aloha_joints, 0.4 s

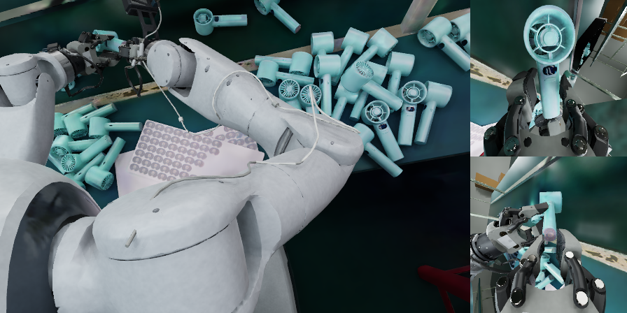R joints -56 -53 38 -95 2 13 15, 489 -28 170, 61 67 -42, 22 -65 -73, 18. L joints 71 -102 -82 -86 16 47 -26, 533 29 144, 64 -45 -63, 63 -17 76, 31. Camera 12 -343 800, 24 14 -96, -15 -97 -18
[1.233, -1.785, -1.439, -1.494, 0.280, 0.815, -0.454, 0.26, -0.983, -0.926, 0.665, -1.660, 0.032, 0.222, 0.268, 0.15]

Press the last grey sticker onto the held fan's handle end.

[1.231, -1.784, -1.439, -1.493, 0.280, 0.815, -0.455, 0.08, -0.978, -0.939, 0.660, -1.644, 0.028, 0.215, 0.267, 0.13]
